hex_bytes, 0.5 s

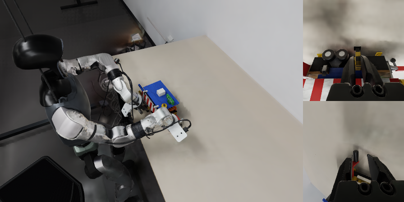R 125 733 449, 45 87 19, -77 49 -41, 25. L -31 754 581, 45 86 26, -49 -1 87, 9. Camera 792, 0 77 64, 100 0 0

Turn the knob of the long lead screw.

78D8148B07B679D821B0C800800800800800800FFF
